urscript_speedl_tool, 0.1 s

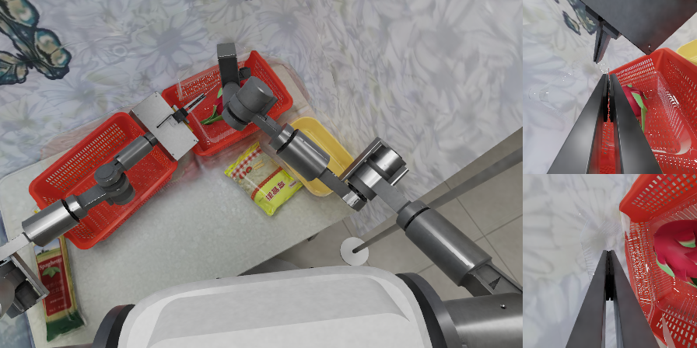R -93 791 638, -12 49 86, 7 87 -49, 0. L -168 809 530, 63 15 77, 61 53 -60, 0. Camera 997, 0 93 36, 100 0 0

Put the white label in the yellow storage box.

speedl(in_tool([0.042, -0.232, -0.105, -0.12, -0.02, 0.01]), a=5) # right
rq_move(255) # right
speedl(in_tool([0.148, 0.070, -0.045, -0.48, -0.13, 0.61]), a=5) # left
rq_move(255) # left
